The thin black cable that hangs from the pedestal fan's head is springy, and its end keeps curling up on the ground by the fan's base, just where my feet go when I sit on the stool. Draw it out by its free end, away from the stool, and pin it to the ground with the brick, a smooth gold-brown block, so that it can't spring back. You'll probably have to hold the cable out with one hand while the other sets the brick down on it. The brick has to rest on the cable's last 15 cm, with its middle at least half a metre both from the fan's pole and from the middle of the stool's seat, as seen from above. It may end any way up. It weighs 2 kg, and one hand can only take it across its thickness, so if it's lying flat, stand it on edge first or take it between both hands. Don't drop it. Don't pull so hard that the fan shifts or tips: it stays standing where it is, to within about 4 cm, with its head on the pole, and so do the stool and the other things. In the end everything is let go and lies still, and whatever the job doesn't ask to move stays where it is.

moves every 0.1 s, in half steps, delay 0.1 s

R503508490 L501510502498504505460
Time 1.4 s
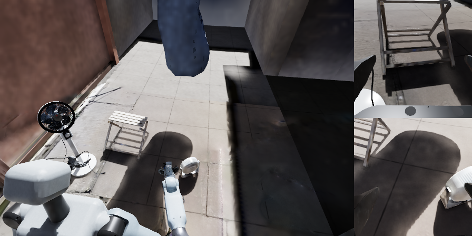C542 R485801449490558581599498513102e509754297 L322801472539526588591501459102e297792317

R507514480 L503520501493508511460
R515534454497502499500e520444469 L504544505485514523460
R521546437496504500500e523430459 L507562506480522531460
R522562421485510501500 L507570508477526534472
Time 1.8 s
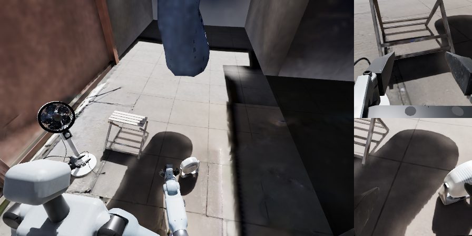C542 R488806442492558581599498512102e510749292 L323808472543540581586510449050e290788323

R521564419482516503500 L505572509475526537484
R520556422484516502500 L507574508475526537500
R520558422482516504500e501466468 L507574508475526537500
R522558421482518504500e503462473 L507576508475526537500
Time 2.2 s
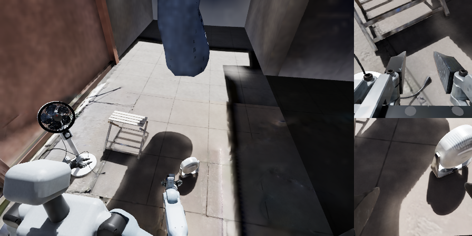C542 R493819426499568574600501499102e510744284 L324823473543564564570521432034e277781338

R524558422484516502500 L507574508475526537500
R519560420482516503500 L507574508475526537500
R522560421482518503500 L505572509475526537500
R518558423484518504500e497482480 L504572511475526537500
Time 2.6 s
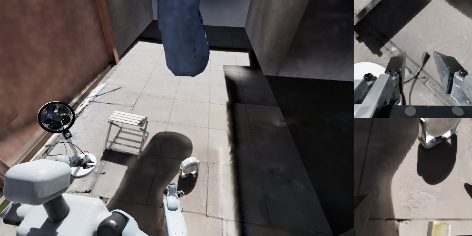C542 R498830411507576564599501487102e509740279 L325838474533584543549524416034e274773357

R518560423484518504500e501478487 L504570511475526537500
R516562423482516503500 L507570512475526537500
R516566423482518503500 L509570512475526537500
R510572424482518503500 L508570514475526537500
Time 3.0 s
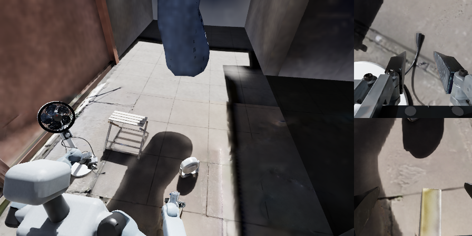C542 R502842396513583554597501474102e508738276 L326853476515596522526518405034e283769377

R503576428482518503500e498508501 L506570515477526536500
R492568445486514503500e501512508 L510570520486514525500
R490558461490508502500 L511574524493504511500
R490542474494504502500 L504558516
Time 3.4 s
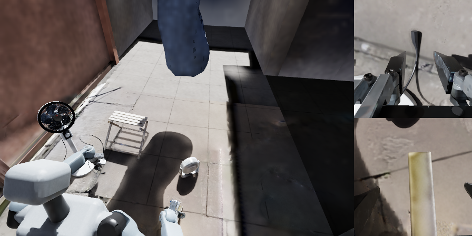C542 R501856384517588544594500465102e507741275 L330867480501599512511512401034e297768391

R494528485 L499538509
R500512496 L497516508
R499504498 L499504503
hold
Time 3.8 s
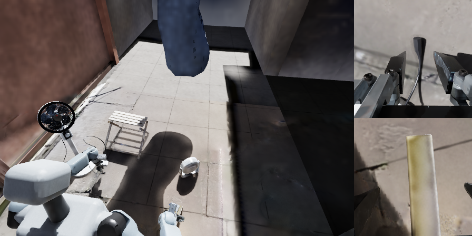C542 R500859382516589543593500464102e506743275 L330872481500599511512511401034e303768393

hold
hold
R501504497500500500473 L498502501
R500510496500500500473 L496506501
R499516492498500501479 L496508501
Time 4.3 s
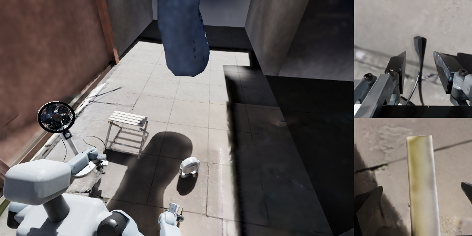C542 R500860382516589543593500465080e505743275 L330872481500599511511511401034e304768393

R499516492498500501494 L497508499
R500514494 L500506500
R500514494 L500508500
R498514494498500501500e505500509 L500508500
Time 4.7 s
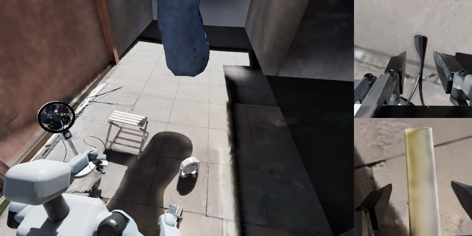C542 R500862381516589542594500465075e505744275 L329873481499599511511511401034e304768393

R500514494e506498511 L499508498
R502514493496500501500 L500506500
R499514492 L500508500
R500514494 L499508498
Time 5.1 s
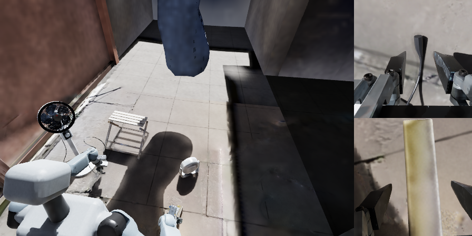C542 R500865379516590541593500464075e505744276 L329874481499599511511511401034e305769393

R499514492 L499508498
R499514492498498501500 L500508500
R498514494 L499510498
R500516494496500501500 L499508498
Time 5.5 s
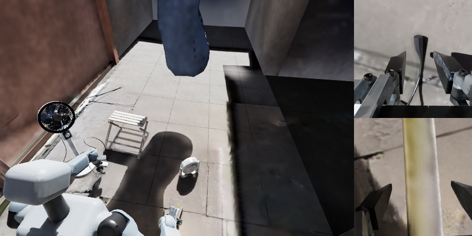C542 R499868378515590540594500465075e505745276 L329876481499599511511511401034e305769393

R499516492 L499508498
R500514494 L500508500
R499516492 L499508498
R500516494498498501500 L499508498
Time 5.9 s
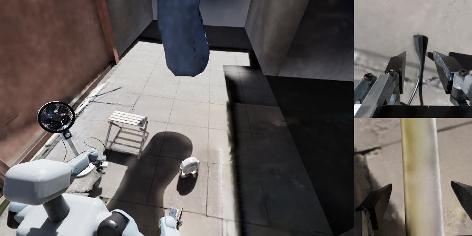C542 R499871377514591539594500465075e505747276 L328877481499599511511511401034e306769394

R499516496e503504507 L500508500
R500514496 L502508499
R500514496 L500508500
R502514495 L500506500
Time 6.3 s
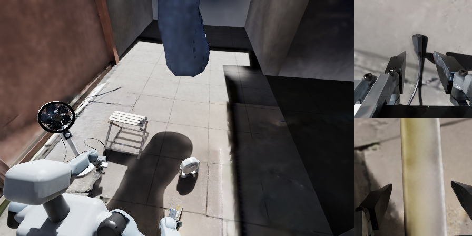C542 R499874376514591538594500466075e504748277 L328878481499599511511511401034e307769394

R500514496 L500506500
R501516497 L500508500
R500516500 L500508500
R500516500 L500506500
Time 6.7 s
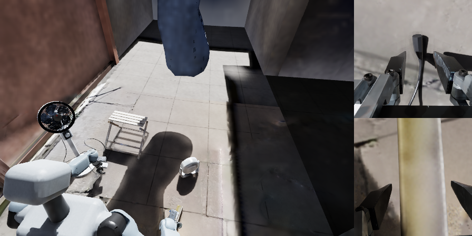C542 R499876375514591538594500466075e504750277 L327880481499599511511511401034e308769394

R500516500 L503506501
R500516500 L503508501
R500516500 L500508500
R502510499 L498506501
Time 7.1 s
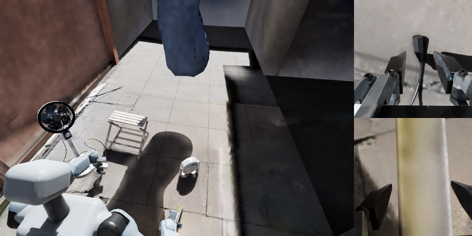C542 R499879375514591538594500466075e503751277 L327881481499599511511511401034e309769394

R502504499 L500506500
L503508501
L502508499
L500508500
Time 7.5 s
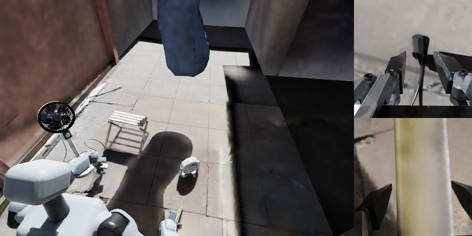C542 R499880375514591538594500466075e502752277 L327882481499599511511511401034e310769395

L500508500
L500508500
L500508500
L501508502
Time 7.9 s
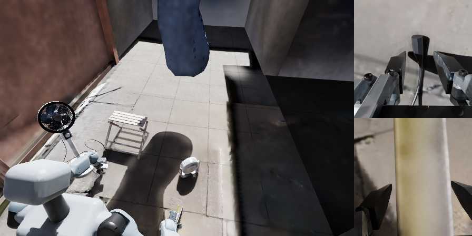C542 R499880375514591538594500466075e502752277 L327884482499599511511511401034e311769395

L499510498
L500500500
L500500500
hold
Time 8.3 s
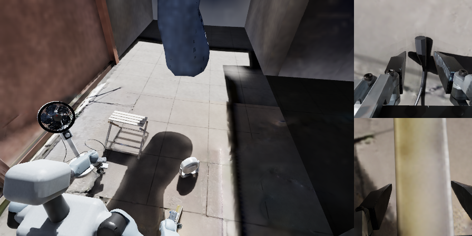C542 R499880375514591538594500466075e502752277 L327884482500599511511511401034e312769396

hold
R500500500500500500460 L500506500500500500466
R500500500500500500460 L500510500500500500466
R500500500500500500460 L499510498500500500477
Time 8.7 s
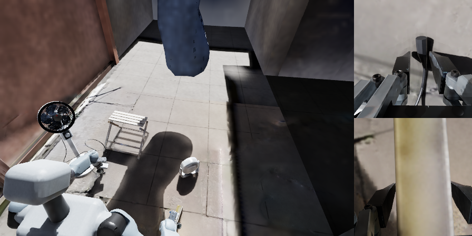C542 R499880375514591538594500466046e502752277 L327884482500599511511511401005e313769396

R500500500500500500460 L499506496500500500495
R504500499499500498460 L499504496
R504500499499500498460 L499504496
R504500499500500500460 L499504496
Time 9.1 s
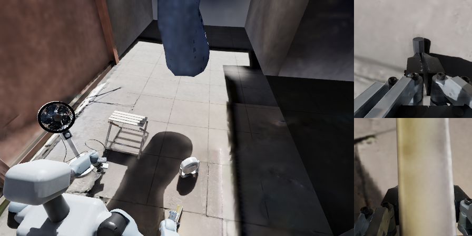C542 R498880375513591539594501466043e502752277 L327884483500599511511511401004e313769396

L499504496
L499504496
L499504496
L499504496
L499504496
R504498499 L502494493
R504494499 L507486489
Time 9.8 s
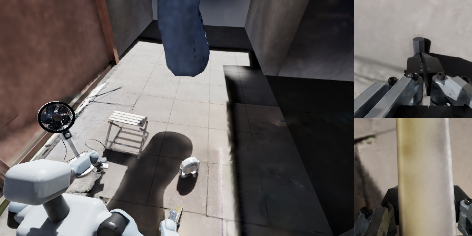C542 R498880375513591539594501466043e502752277 L327884482500599511512511401004e311769395

R504490499 L524464478502504499497
R503488501 L541446472504508499497
R502482506 L559454448511520496497
R501478508 L574468429515530494497
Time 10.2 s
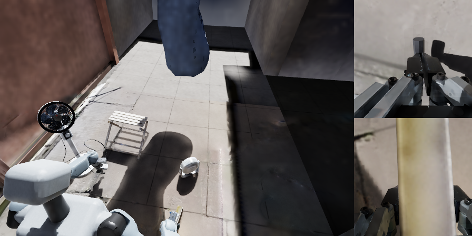C542 R499880373513592537594501466043e503751277 L332876476500599514507514401004e300772387

R501472515 L575490405514532492497
R500466522 L579496408514532492497
R501464530506494498490 L571502405515532494497
R501464532506490498490 L571504405515532494497
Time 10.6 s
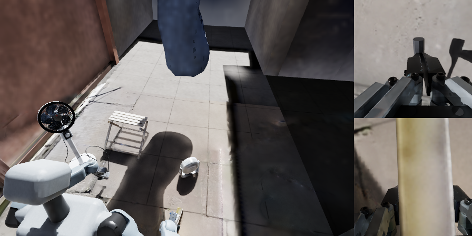C542 R499878371513593536594500467043e505747277 L345876459508597524486525404004e288776373

R500458528506480500490 L568506402513532495497
R499448526506472500490 L568504404513532495497e475516433
R490440536508462499490 L568504404514530492497e479516433
R477436547508454499490 L570506401512530493497
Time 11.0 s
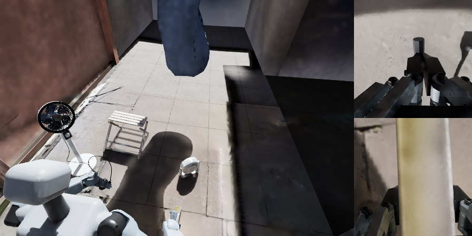C542 R498872371506593537599500485043e510739281 L357877441517593532467536413004e282778361

R450442561506450500490 L566508402513530495497
R430452569506446500490 L570510403512530493497
R414460577507444502490 L569518406511530494497
R409464581508444503490 L567522413513530495497
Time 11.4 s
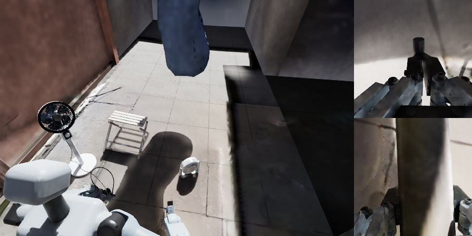C542 R489866378493593537598500518043e515733288 L368879425526589536453545424004e279780353

R411466587508446503490 L564528427509522496497
R412466589508446503490 L559534435503516497497e526526473
R415468587507446502490 L546528457502508499497e529526476
R414466588508448503490 L533526464
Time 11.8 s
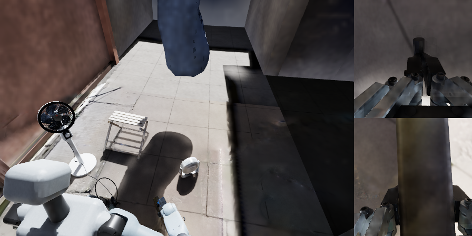C542 R471864388478593530583502556043e515741295 L381884412533586538444551435004e282783348

R411466587508448503490e494548575 L522516479
R410464585508446503490e492544586 L516510485
R412466584508444503490 L505504496
R410464585508446503490 L503502497
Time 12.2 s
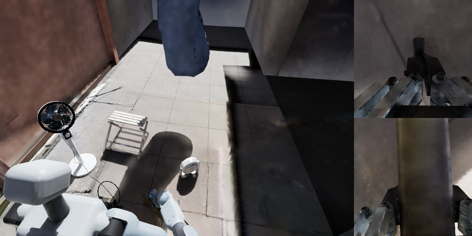C542 R453861400466593517551503586043e512753312 L385887408533586538443550435004e285786346

R408464586508446503490
R408464584506446504490 Le504504488
R409464581506446504490 Le503504486
R411464581506446504490
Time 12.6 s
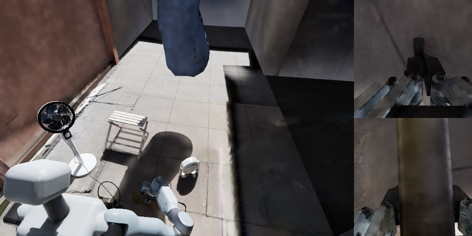C542 R436859412461592503514503599043e505761332 L385887408533586538444550434003e286786345

R410464579506448504490
R408464580506452504490
R407464576504460505490
R405466570504468505490
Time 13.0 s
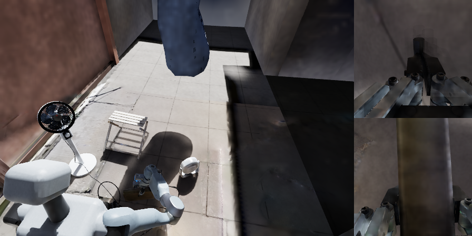C542 R419857422461592489480503598043e494765353 L385887408533587538444550434003e286786344

R402468556505480502490e443486588
R397470543503486503490e449482575
R500500500500500500490
R500500500500500500490
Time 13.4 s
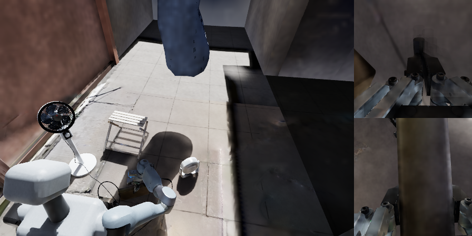C542 R409859426465592484470505595043e486765363 L385887408533586538444550434003e286786344

R529492498
R509478512
R478470517505498507490
R473472514505498507490
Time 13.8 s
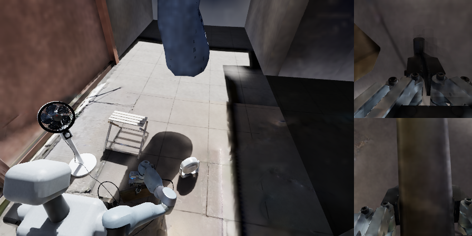C542 R416862424467593484473507596043e487765362 L385887408533586538444550434003e286786344

R476474515505498507490
R478474515503500507490
R480476514502500506490
R483480511
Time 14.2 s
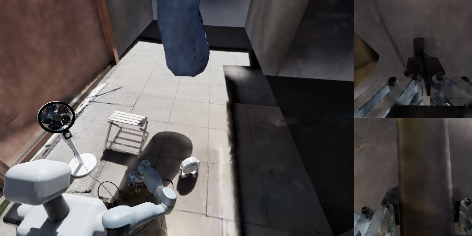C542 R414860425465592484472506596043e487765362 L385887408533586538444550434003e286786344

R490488508
R496492506
R499496503
hold
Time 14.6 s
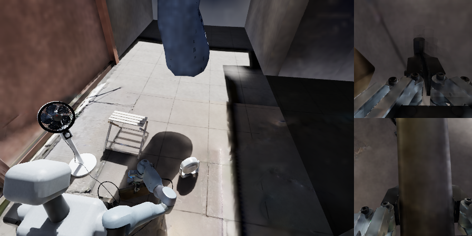C542 R413858426465592485472505596043e487765363 L385887408533586538444550434003e286786344

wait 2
R497498503
R495496504
R486490509503500501490
R483486511
R474478516503498503490e498478524
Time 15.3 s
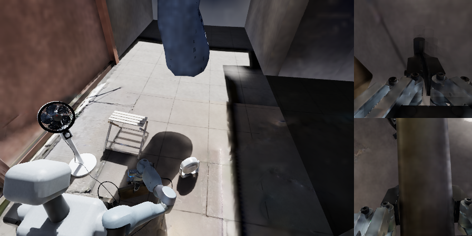C542 R411857427464592485472504596043e486764365 L385887408533586538444550434003e286786344

R465472522503496503490e497474531
R464472522504496500490
R461474521504498500490
R453478511505496502490
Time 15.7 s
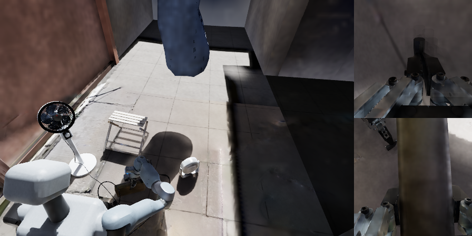C542 R403851431463592487471501596043e484761369 L385887408533586538444550434003e286786344

R447480507505496502490
R444486500505496502490e486490520
R445492495e488490519
R448498486
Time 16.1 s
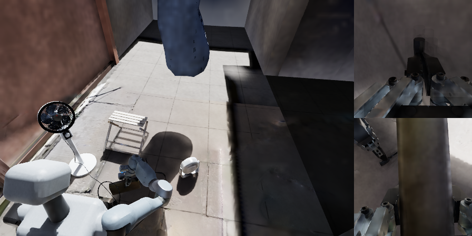C542 R394848432461592489469498595043e481761372 L385887408533586538444550434003e286786344

R445504480
R447514479
R451528478
R467546480
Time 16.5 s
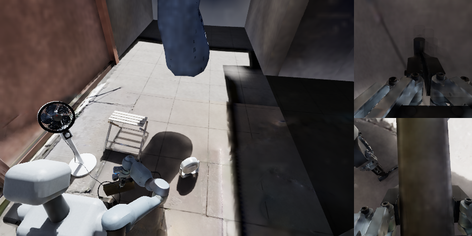C542 R382848429461591490469497595043e477762374 L385887408533586538444550434003e286786344

R482558486
R499544492
R504540494
R503536497
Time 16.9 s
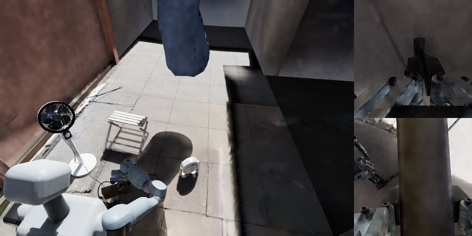C542 R380856427461591489469498595043e473766374 L385887408533586538444550434003e286786344

R502540495
R503532492
R500526494
R499522496
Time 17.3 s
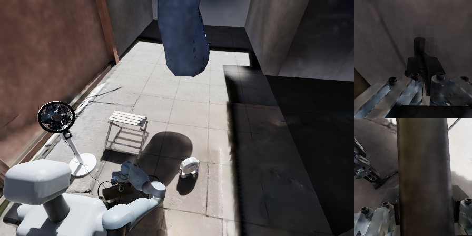C542 R380861427461592489469498595043e472767373 L385887408533586538444550434003e286786344

R500524496
R502526495
R502522495
R500520496
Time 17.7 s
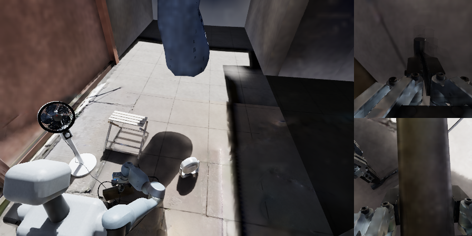C542 R380864427461592489469498595043e471768373 L385887408533586538444550434003e286786344

R500518494
R500516494e503498501
R500512494
R503506497
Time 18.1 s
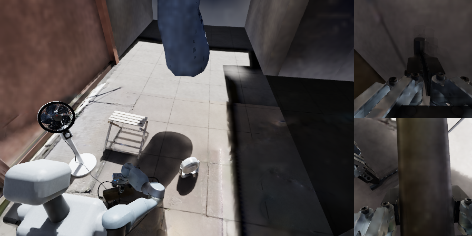C542 R380866426461592489469498595043e471768373 L385887408533586538444550434003e286786344

hold
hold
hold
hold
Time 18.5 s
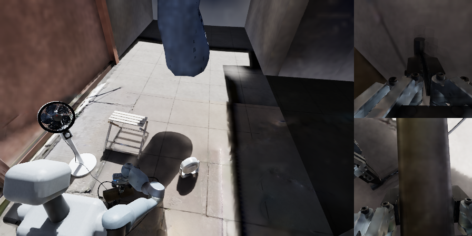C542 R380866427461592489469498595043e471768374 L385887408533586538444550434003e286786344

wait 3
R501506497
R505510496
R505508496
R505512492
R507516489
R507514489
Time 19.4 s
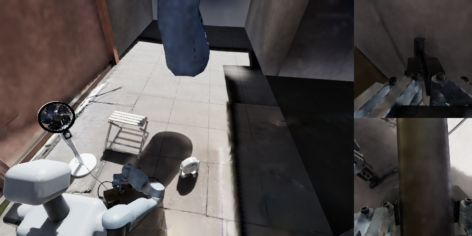C542 R381867427461592490468497595043e471768373 L385887408533586538444550434003e286786344

R508514488
R507514491497500499490
R505512492
R505512490
